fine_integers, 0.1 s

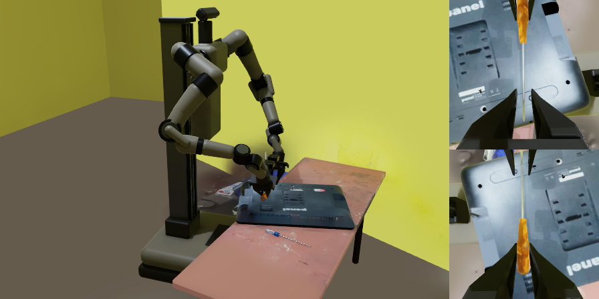R 344 -161 75, 1 45 -89, 100 -5 -1, 21. L 349 -13 68, -3 -54 -84, -100 5 0, 25. Base. Camera 672 -1719 851, -29 89 -34, 95 31 0
34380,-16099,7506,-20125,-19094,-4655,2088,34934,-1318,6752,18487,-19380,5359,2537,0,0,0

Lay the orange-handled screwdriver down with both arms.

34492,-16055,7566,-20114,-19101,-4682,0,34934,-1318,6752,18476,-19401,5368,2634,0,0,0
